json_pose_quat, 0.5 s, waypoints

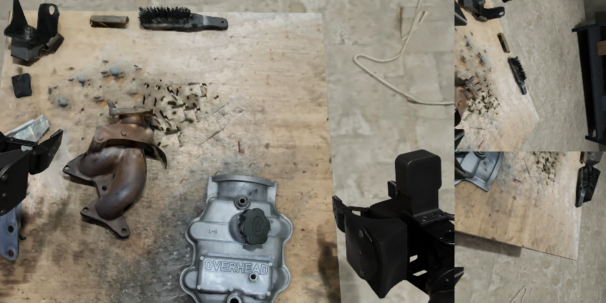R 401 -165 146, 50 42 -76, 52 -85 -13, 89. L 365 322 273, 79 -23 -57, -29 -96 -1, 105. Camera 183 -5 972, 27 7 -96, 26 -97 0
{"right": {"position": [0.401, -0.165, 0.146], "rotation": [0.152, -0.908, -0.231, -0.315], "gripper": 0.089}, "left": {"position": [0.365, 0.322, 0.273], "rotation": [0.063, 0.876, -0.131, 0.459], "gripper": 0.105}}

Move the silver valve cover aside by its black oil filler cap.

{"right": {"position": [0.337, -0.090, 0.150], "rotation": [0.268, -0.862, -0.409, -0.137], "gripper": 0.088}}
